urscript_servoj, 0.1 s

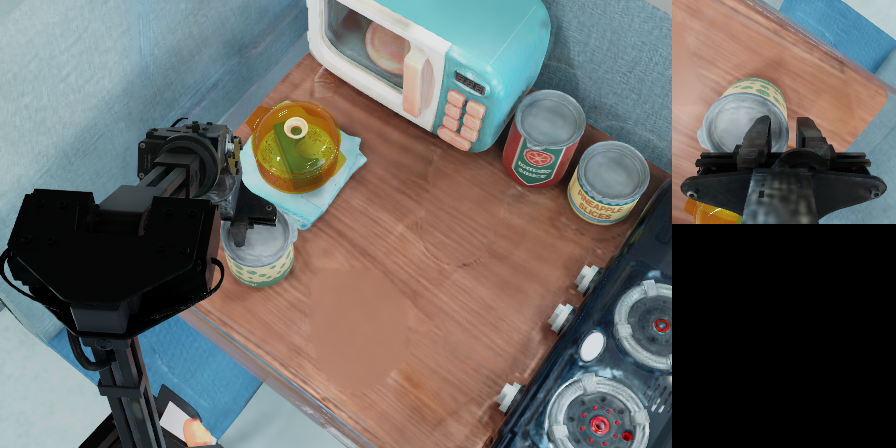R joints 37 12 35 2 40 2, 223 167 59, 0 1 -100, -55 83 1, 22. Camera 7 -158 900, 31 27 -91, 65 -76 0
servoj([0.6396, 0.2032, 0.6066, 0.0276, 0.6909, 0.0270])
rq_move(153)

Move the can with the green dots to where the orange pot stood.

servoj([0.6328, 0.1416, 0.5918, 0.0248, 0.7644, 0.0269])
rq_move(148)
